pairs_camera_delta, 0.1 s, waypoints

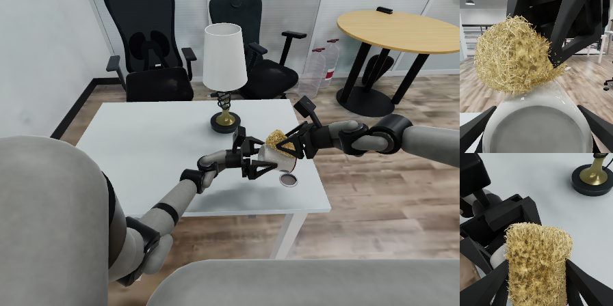R 151 -31 636, -72 7 69, 56 -53 64, 48. L 123 9 670, 100 -7 -6, 0 72 -70, 72. Base. Camera 625, 0 -69 -72

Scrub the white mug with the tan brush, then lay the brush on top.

R: position x=+0 y=+4 z=-1 rotation rx=-0.3 ry=-1.7 rz=+0.0 grip=-44 | L: position x=+1 y=-2 z=-2 rotation rx=-0.6 ry=+0.0 rz=-0.3 grip=-41 | base forward=+0 left=+0 turn_left=+0.1
